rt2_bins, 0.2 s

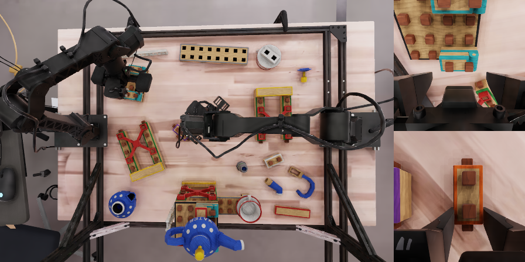R 51 30 36, 22 26 -94, 76 -65 0, 31. L 146 289 87, -35 6 -94, -17 -99 0, 75. Camera -2 8 850, 0 5 -100, 0 -100 -5

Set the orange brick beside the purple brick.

0 128 128 127 128 128 128 202 128 128 128 128 128 128 11
